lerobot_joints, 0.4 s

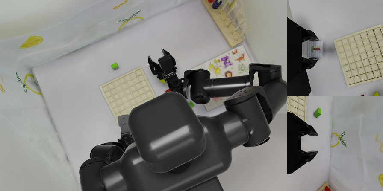R joints -5 -46 71 -113 -51 -4 -61, 337 -129 120, 82 2 -58, 3 -100 0, 58. L joints 46 22 -17 -132 51 74 49, 44 141 45, 5 -2 -100, -27 -96 0, 62. Camera 151 21 1453, 4 -2 -100, -42 -91 0
{"right_j1.pos": -4.6, "right_j2.pos": -45.9, "right_j3.pos": 71.3, "right_j4.pos": -112.6, "right_j5.pos": -50.9, "right_j6.pos": -4.0, "right_j7.pos": -61.0, "right_grip.pos": 54, "left_j1.pos": 46.0, "left_j2.pos": 21.5, "left_j3.pos": -17.1, "left_j4.pos": -131.7, "left_j5.pos": 50.6, "left_j6.pos": 74.4, "left_j7.pos": 48.5, "left_grip.pos": 58}

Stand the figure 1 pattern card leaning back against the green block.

{"right_j1.pos": -4.6, "right_j2.pos": -45.9, "right_j3.pos": 71.3, "right_j4.pos": -112.6, "right_j5.pos": -50.9, "right_j6.pos": -4.0, "right_j7.pos": -61.0, "right_grip.pos": 54, "left_j1.pos": 45.3, "left_j2.pos": 25.9, "left_j3.pos": -25.3, "left_j4.pos": -132.2, "left_j5.pos": 35.9, "left_j6.pos": 49.0, "left_j7.pos": 41.4, "left_grip.pos": 52}
